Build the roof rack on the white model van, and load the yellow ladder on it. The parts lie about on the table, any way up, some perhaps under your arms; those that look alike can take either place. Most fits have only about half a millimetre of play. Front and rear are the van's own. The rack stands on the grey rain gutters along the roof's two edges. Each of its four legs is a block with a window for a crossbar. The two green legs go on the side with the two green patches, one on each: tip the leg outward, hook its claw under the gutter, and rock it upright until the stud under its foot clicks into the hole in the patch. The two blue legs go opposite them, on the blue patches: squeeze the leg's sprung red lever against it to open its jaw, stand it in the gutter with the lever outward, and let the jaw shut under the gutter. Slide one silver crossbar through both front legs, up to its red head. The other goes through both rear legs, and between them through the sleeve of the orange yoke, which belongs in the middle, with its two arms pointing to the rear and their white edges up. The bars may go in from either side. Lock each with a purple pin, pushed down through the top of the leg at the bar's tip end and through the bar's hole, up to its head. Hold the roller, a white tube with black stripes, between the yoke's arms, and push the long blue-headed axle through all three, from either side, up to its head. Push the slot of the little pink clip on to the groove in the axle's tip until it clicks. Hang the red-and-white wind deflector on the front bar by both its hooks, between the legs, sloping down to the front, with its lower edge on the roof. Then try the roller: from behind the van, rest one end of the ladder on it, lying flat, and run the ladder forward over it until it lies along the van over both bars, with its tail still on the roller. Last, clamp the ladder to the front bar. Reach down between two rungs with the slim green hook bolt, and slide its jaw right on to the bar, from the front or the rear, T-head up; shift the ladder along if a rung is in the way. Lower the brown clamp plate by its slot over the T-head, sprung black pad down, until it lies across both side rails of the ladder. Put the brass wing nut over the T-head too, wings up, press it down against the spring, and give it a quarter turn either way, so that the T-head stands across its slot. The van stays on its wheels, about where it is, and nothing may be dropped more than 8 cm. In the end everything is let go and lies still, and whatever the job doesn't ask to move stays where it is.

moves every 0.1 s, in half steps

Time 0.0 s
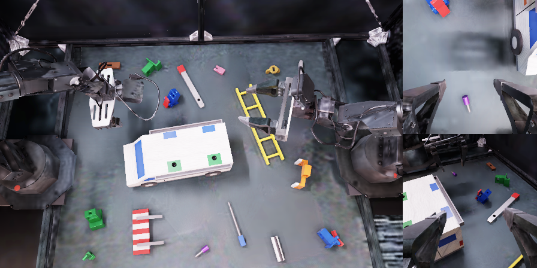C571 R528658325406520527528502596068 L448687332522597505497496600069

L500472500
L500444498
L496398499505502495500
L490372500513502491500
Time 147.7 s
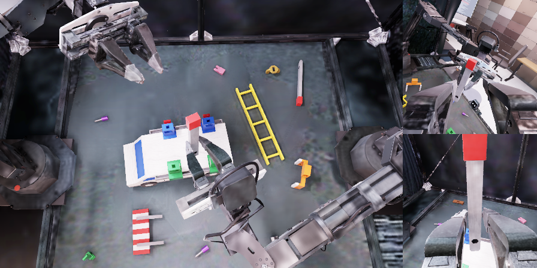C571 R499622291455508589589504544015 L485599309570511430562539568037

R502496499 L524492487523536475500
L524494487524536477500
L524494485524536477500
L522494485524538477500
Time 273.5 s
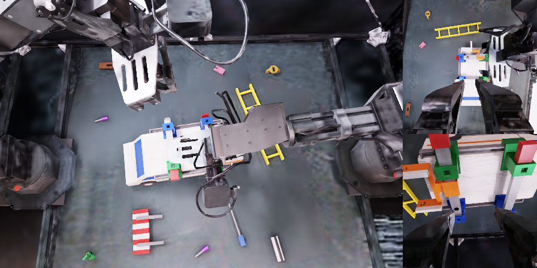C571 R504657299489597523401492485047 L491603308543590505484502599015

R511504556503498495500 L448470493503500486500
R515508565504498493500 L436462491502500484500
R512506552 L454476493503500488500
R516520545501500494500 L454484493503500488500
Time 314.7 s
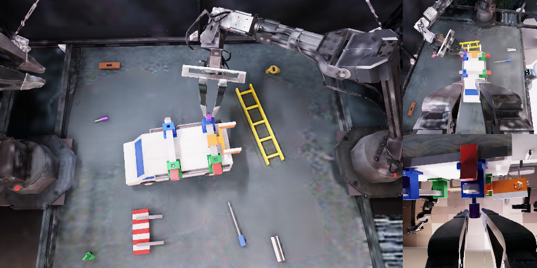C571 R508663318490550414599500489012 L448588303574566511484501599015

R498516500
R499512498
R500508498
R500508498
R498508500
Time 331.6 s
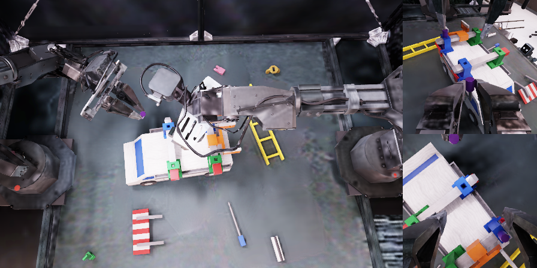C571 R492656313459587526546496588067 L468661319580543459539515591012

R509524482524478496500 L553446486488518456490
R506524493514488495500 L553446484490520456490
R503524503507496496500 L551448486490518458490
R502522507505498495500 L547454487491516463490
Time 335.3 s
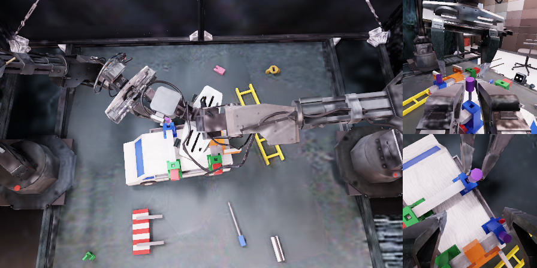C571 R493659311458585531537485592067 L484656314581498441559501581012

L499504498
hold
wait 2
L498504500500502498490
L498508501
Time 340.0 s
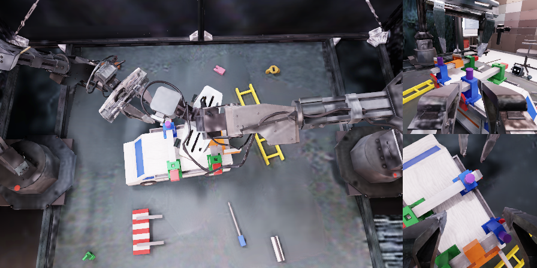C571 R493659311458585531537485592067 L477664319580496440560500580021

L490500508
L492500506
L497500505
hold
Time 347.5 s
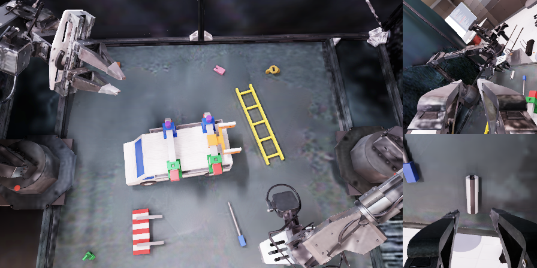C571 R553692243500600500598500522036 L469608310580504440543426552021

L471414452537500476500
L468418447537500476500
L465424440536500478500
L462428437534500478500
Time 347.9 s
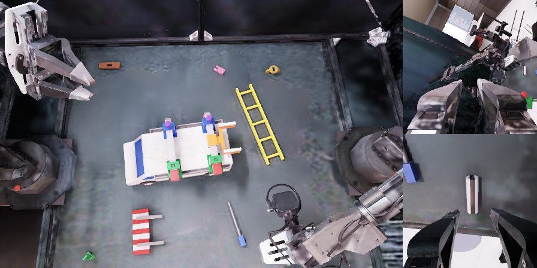C571 R553692243500600500598500522036 L461592298580506441529409530021

L461430433534500478500
L459436432534500478500
L468450447527500482500
L481468467517498488500
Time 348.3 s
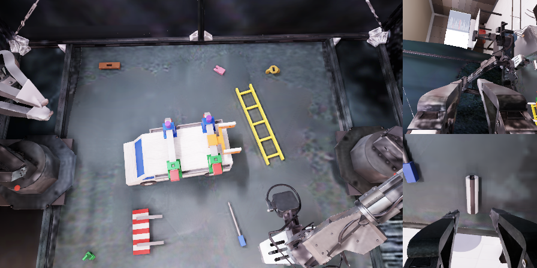C571 R553692243500600500598500522036 L454582286581508442517402510021

L490480481510498492500
L495484488505500495500
L498486493503500497500
L500488498503498497500
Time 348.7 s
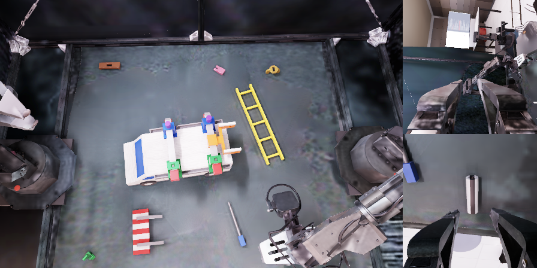C571 R553692243500600500598500522036 L451580281582508443513401504021

L502490500
L503492503500500498500
L505492503
L503492503500500498500
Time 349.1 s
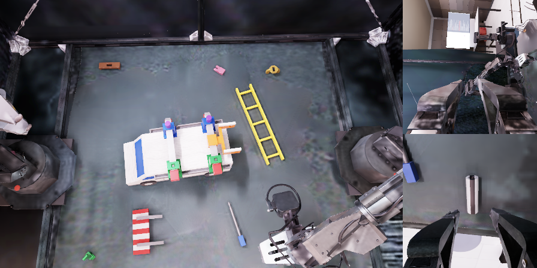C571 R553692243500600500598500522036 L450579280582508443511401501021

L503492503
L506492508
L508494510
L509496513
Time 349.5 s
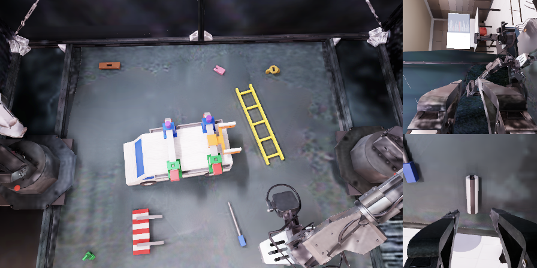C571 R553692243500600500598500522036 L449578279582508443510400500021

L509496513
L509496513
L509498513
L506498510
L503500505
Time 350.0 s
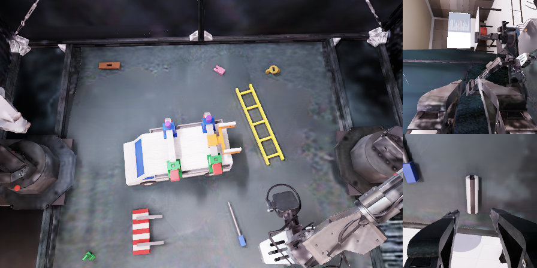C571 R553692243500600500598500522036 L450578280582508443510401501021

hold
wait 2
R498518500
R498534500
R500542500
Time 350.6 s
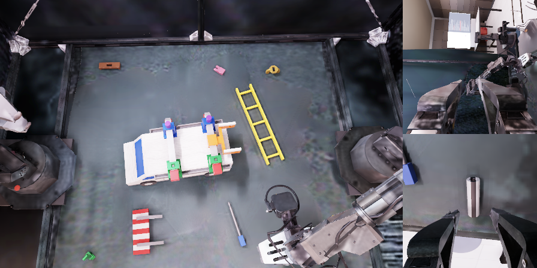C571 R553695242500600500598500522036 L450578280582508443510401502021

R500534502
R501528502
R502526500
R502524500
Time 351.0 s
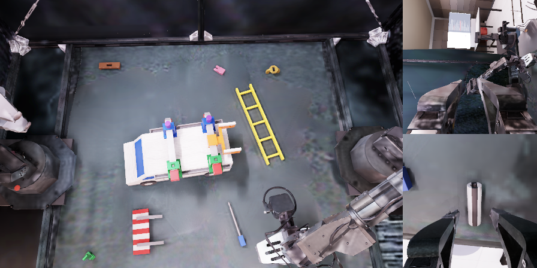C571 R553699242500600500597500522036 L450578280582508443510401502021

R501522502
R503522503
R501520502
R501516502
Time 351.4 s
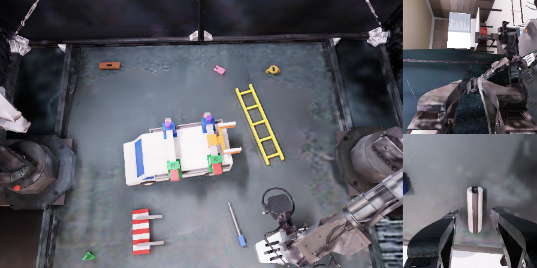C571 R553703242500600500597500522036 L450578280582508443510401502021

R501510502
R503506503
R501504502
R501504502
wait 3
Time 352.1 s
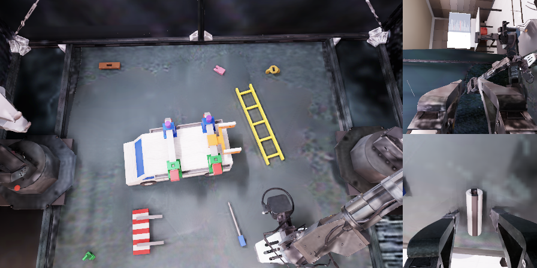C571 R553703242500600500597500522036 L450578280582508443510401502021

hold
R500500500498500500463
R500500500498500500463
R500500500500500500478
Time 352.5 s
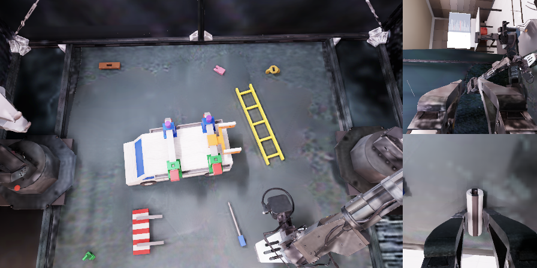C571 R553704242500600500598500522016 L450578280582508443510401502021

R501500502500500500484
R500498502500500500484
R500500502500498500484
hold
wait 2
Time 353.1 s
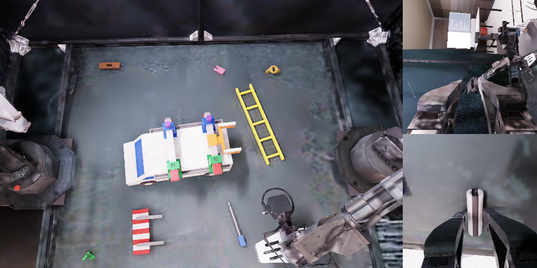C571 R553704242500600500597500523016 L450578280582508443510401502021

hold
L512490495501498504509
L520480493501494511509
R500476500 L535506484504492517505
R500452500 L542538481505490522500
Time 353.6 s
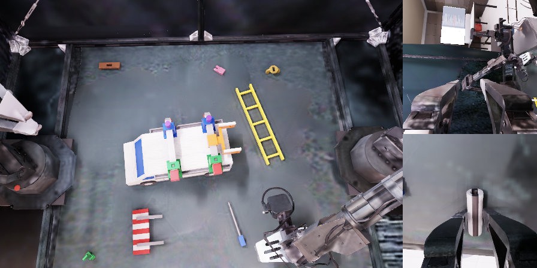C571 R554702243501600501597499523016 L455579279583515446519402502030

R499446498 L537544482506492518500
R490432498493504504490 L539552485505492520500
R487420501490510506490 L544564490504488524500
R485416502488512507490 L543568484504490524500
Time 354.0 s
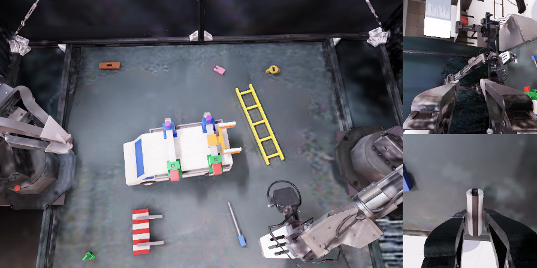C571 R554693245501600499598499520016 L462588276583528451533405502030

R484438508484516506490 L544566482507490522500
R484460515482520508490 L546568482507490520500
R486476521482524508490 L547570483507490520500
R492484515486516505490 L532548487507492514500
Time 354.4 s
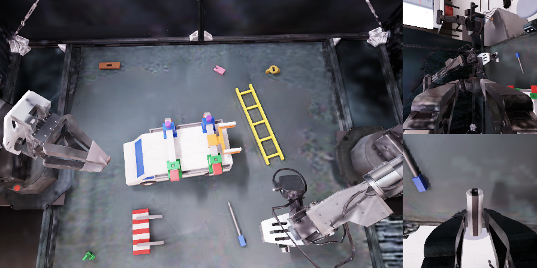C571 R552686249497599490600504508016 L470600272580541457546411502030

R495486513486516505490 L532548487506492516500
R494488517484518504490 L536556486508492518500
R491484520482520506490 L542562479507492520500
R492488515486516505490 L531544485507494514500
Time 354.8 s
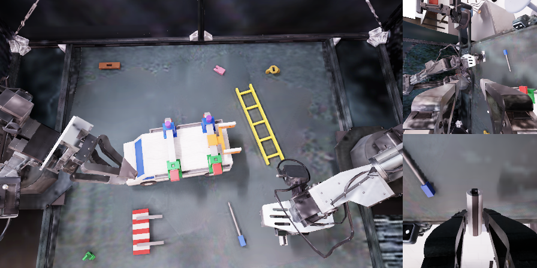C571 R551685253493598482600507496016 L477611270576552462557418502030

R494490515486516505490 L531544485507494514500
R494488517484518504490 L536548486506492516500
R490486522482522506490 L542554479506492518500
R494490517487516503490 L531530485506494510500
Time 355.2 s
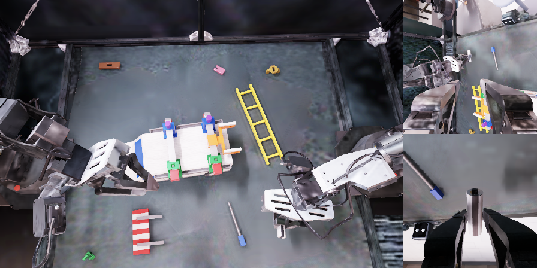C571 R551683257488596475598508484016 L483623267570564468568427504030

R492490515487516503490 L531524485506494510500
R492490517484518504490 L539532485505492512500
R490488522482522506490 L544542480506492516500
R492490517486516505490 L533526483506496510500
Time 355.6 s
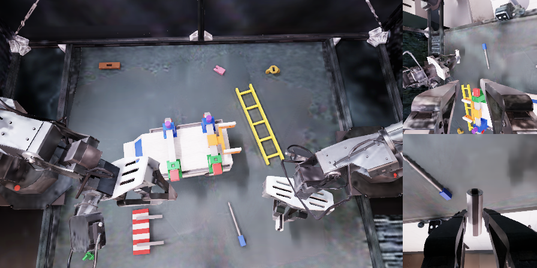C571 R550682260482593468596509473016 L489633265564573474576435506030

R494490517485516502490 L533522483504496509500
R493490519484518504490 L538530480503494513500
R490490524483522504490 L545540478504492516500
R492492517487516503490 L531522483504494509500
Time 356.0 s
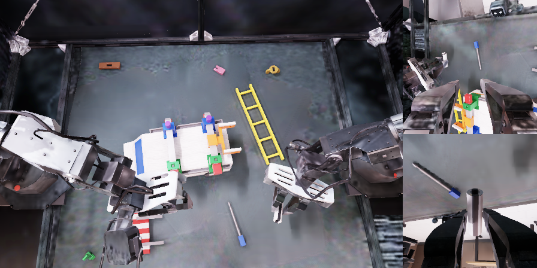C571 R549680265476590462592508462016 L496643262555580478583445509030

R492492517487518503490 L533522483506496510500
R492490517484520504490 L540526481505494514500
R488488524483522504490 L546538478504492516500
R492492517485516502490 L533520481504494509500
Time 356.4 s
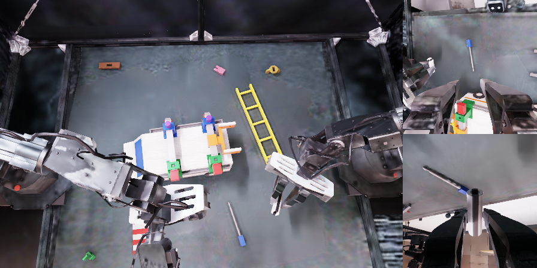C571 R548678268470585458587507451016 L502653260546587483589456513030

R491492518485516502490 L535518482504496509500
R491492518485520502490 L540522479503494511500
R489490526483522504490 L546532478504492516500
R491492518487516503490 L535514482504496509500
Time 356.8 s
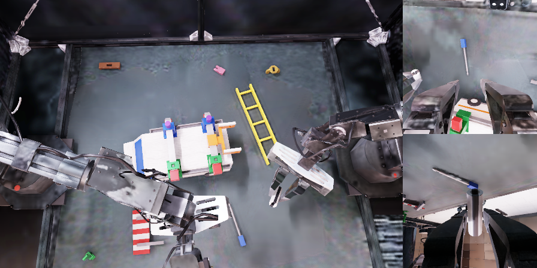C571 R547677272463581454581504442016 L508663257535593488593467517030

R494496509491510502490 L537514482502496509500
L542520479503494511500
R497500497 L547530477502492515500
R497500497 L536510480502496507500
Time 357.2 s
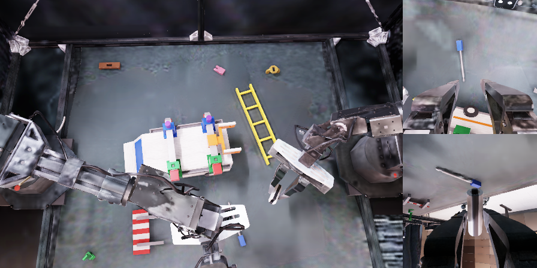C571 R547677273461579453580503440016 L514672255525596491595477521030

R497500497 L538508480502496507500
R497502497 L543514476503494511500
R497500497 L550526473502494515500
R496500499 L536506480502496507500
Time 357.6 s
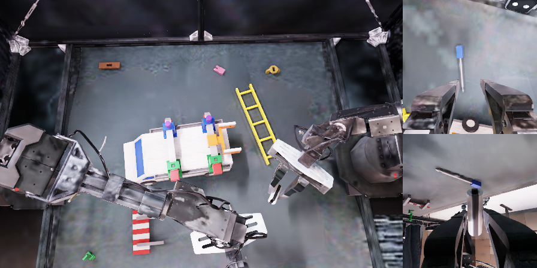C571 R547677273461579453579503439016 L521683252512599494596490527030

R497498497 L533500481501496504500
R496496499 L536496480501496504500
R496496499 L535498482502496507500
L529486484
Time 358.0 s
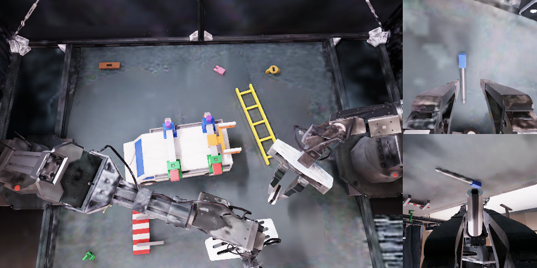C571 R547677273461579453579503439016 L525690250504600496595497530030

L524480487500500498500
L521476489499500496500
L519476490499500496500
L517470490499500494500
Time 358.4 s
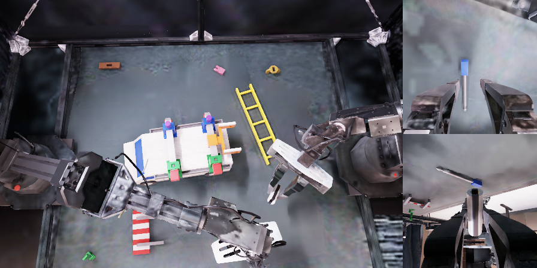C571 R546677273461579453579503439016 L527695248499600497595502532030

L515466489499502494500
L515464491499502494500
L516462494499502494500
L516462494500500492500
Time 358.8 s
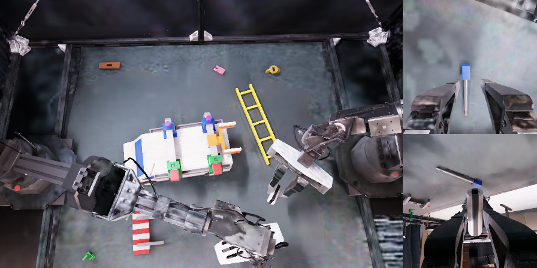C571 R546676273461579453579503439016 L528697248497600498595504532030

L515462491500500492500
L515458491498502491500
L512456495498502491500
L512452495499502489500
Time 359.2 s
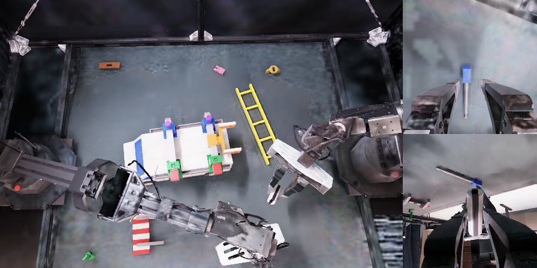C571 R546677273461579453579503439016 L529699248496600498594505533030

L512450495499502489500
L512450495499502489500
L512452495499502489500
L509454496499502489500
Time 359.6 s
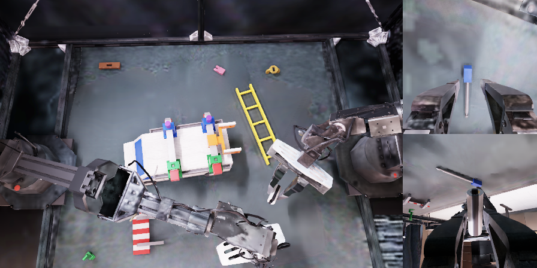C571 R546677273461579453579503439016 L529697247497600497594504533030

L509458496498502491500
L505468497499502494500
L502486499
L501490496
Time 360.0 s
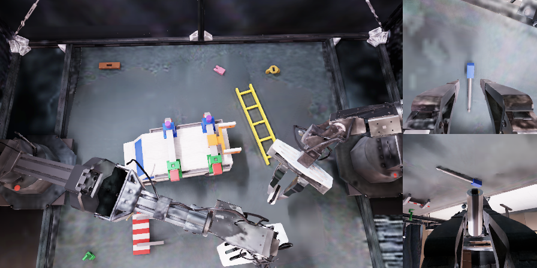C571 R546677273461579453579503439016 L530693247500600497594501533030

L499496498
hold
hold
L500504502
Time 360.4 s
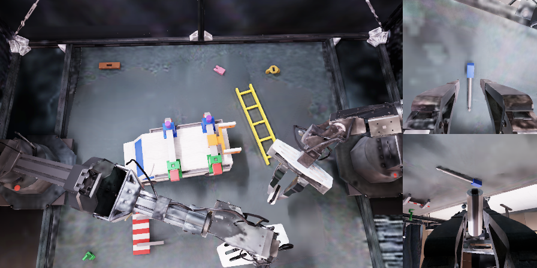C571 R546677273461579453579503439016 L530692247500600497595501532030

L500504502
L500506502
L500504502
L500504502
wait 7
L499518498500502500500
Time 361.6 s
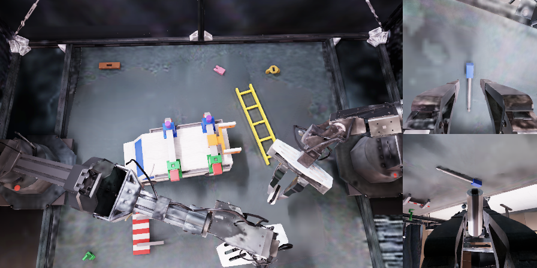C571 R546676273461579453579503439016 L530694247500600497595501532030

L499532496500504500500
L499536496500506500500
L499528494
L499522494
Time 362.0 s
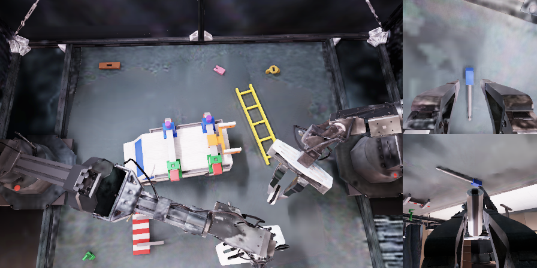C571 R546676273461579453579503439016 L530699247500600497595501530030

L499520494
L499522496
L497522497
L497522497
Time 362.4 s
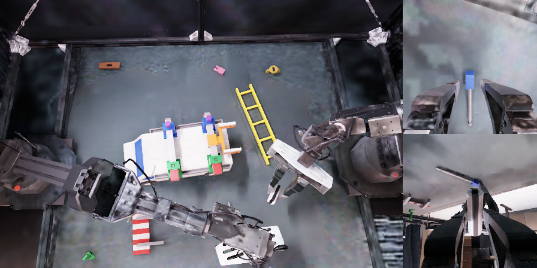C571 R546676273461579453579503439016 L530701247500600497595501530030

L499518498
L499516498
L499520498
L496518499
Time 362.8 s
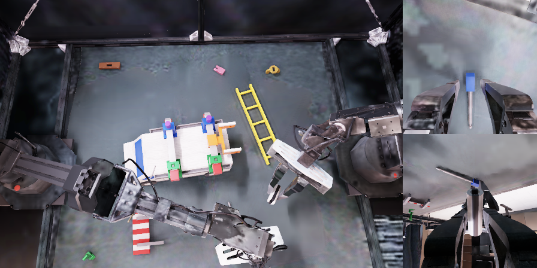C571 R546676273461579453579503439016 L530703247501600497595500530030

L496516499
L495514497
L497510497
L497510497
L499508498
L499508498
L498510500
L498508500
L498508500
L498508500
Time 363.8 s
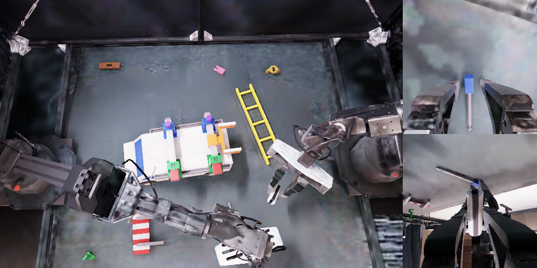C571 R546676273461579453579503439016 L530704246500600497596500529030

L500508502
hold
hold
hold
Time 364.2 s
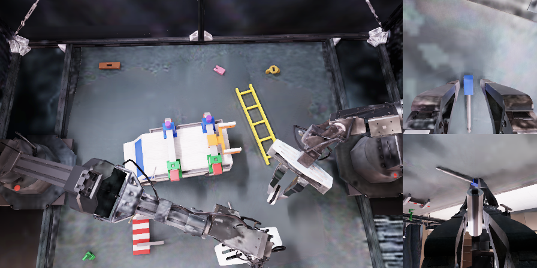C571 R546676273461579453579503439016 L530704246500600497596501529030

hold
L500498500500500500470
L500498498500502500470
L502498500500500500484
